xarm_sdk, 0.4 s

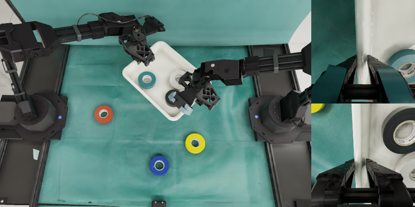R 45 -140 113, 0 -1 -100, 71 71 -1, 16. L 212 84 119, 0 -2 -100, -70 -71 1, 15. Camera -294 13 888, 38 0 -92, 1 -100 1
right.set_servo_cartesian([45.5, -140.1, 112.5, -179.7, 0.7, 135.0])
right.set_gripper_position(216)
left.set_servo_cartesian([211.8, 84.0, 118.9, 179.4, -0.7, -44.4])
left.set_gripper_position(199)

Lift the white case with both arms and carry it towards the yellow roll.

right.set_servo_cartesian([13.0, -128.9, 93.1, -179.3, 0.7, 135.3])
right.set_gripper_position(0)
left.set_servo_cartesian([177.2, 99.9, 95.1, 179.7, -0.1, -44.5])
left.set_gripper_position(0)
